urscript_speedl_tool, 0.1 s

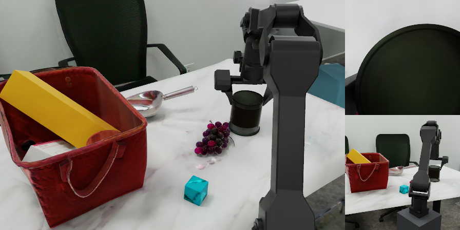R 205 433 754, 2 98 21, 100 0 -7, 78. Camera 519, 0 53 85, 100 0 0

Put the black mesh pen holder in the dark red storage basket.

speedl(in_tool([0.009, 0.001, -0.041, 0.00, 0.00, -0.03]), a=5)
rq_move(145)
